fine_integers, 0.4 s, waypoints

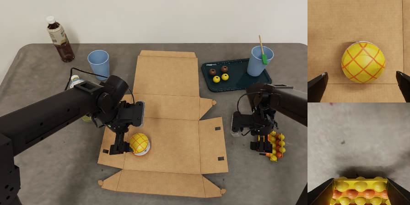R 329 -352 19, -8 -27 -96, 96 -28 0, 64. L 316 78 78, -1 -37 -93, -100 5 -1, 88. Camera 1 -4 718, 57 2 -82, 1 -100 -1
32948,-35245,1854,23573,17773,-3391,6380,31556,7799,7772,19597,-20683,3780,8768

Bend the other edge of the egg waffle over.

33099,-35444,2203,25923,19730,2620,5346,35203,12361,10641,23848,-16567,3118,8860
